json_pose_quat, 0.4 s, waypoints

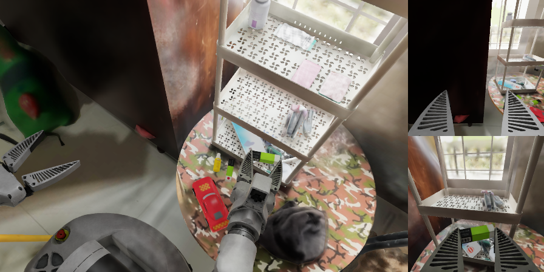R 650 -164 271, 88 22 -43, 24 -97 -1, 72. L 341 255 349, 93 -2 -36, -2 -100 1, 119. Camera 329 -198 1019, 34 25 -90, 59 -81 0
{"right": {"position": [0.650, -0.164, 0.271], "rotation": [0.070, -0.839, -0.099, -0.530], "gripper": 0.072}, "left": {"position": [0.341, 0.255, 0.349], "rotation": [0.009, 0.823, -0.007, 0.568], "gripper": 0.119}}

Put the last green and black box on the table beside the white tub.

{"right": {"position": [0.654, -0.157, 0.104], "rotation": [0.073, -0.847, -0.100, -0.517], "gripper": 0.068}}
